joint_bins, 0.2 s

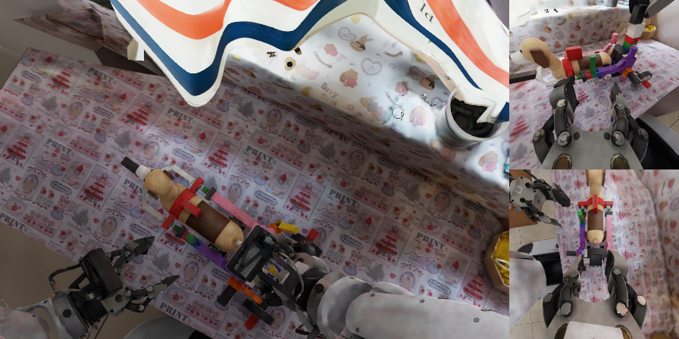R joints 34 -79 -54 -124 14 13 -7, 263 70 186, 10 69 -72, 99 -14 0, 40. L joints -67 25 145 -108 50 26 52, 188 214 107, 86 -48 -18, -48 -88 0, 60. Camera 202 52 1030, 20 11 -97, 46 -89 0

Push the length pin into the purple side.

128 129 128 128 127 128 127 94 128 128 128 128 128 128 128 128
